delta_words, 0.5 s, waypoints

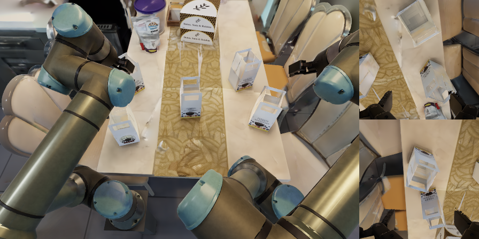R 411 532 512, 0 88 48, -100 -2 3, 88. L -234 549 568, 3 90 44, -95 -11 29, 87. Camera 942, -1 85 53, 100 2 0

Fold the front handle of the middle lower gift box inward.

L right 183 down 93 away 62 tipnear 6 cw 43 tipleft 18
